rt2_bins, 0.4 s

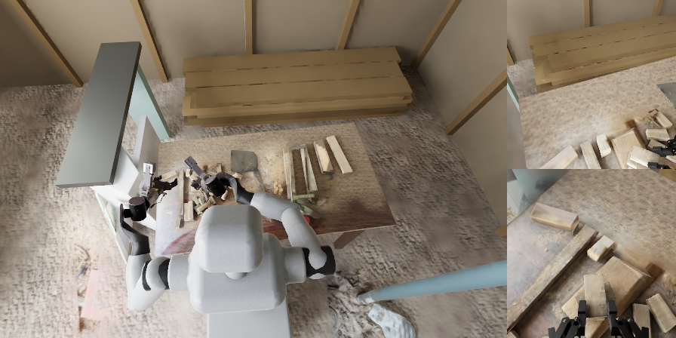R 495 206 88, 53 47 -71, 67 -75 0, 22. L 466 327 168, 79 -23 -57, -28 -96 0, 71. Camera -127 -40 1279, 49 -3 -87, -8 -100 -1

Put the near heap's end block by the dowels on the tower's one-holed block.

0 128 127 123 128 128 128 200 128 128 128 128 128 128 0
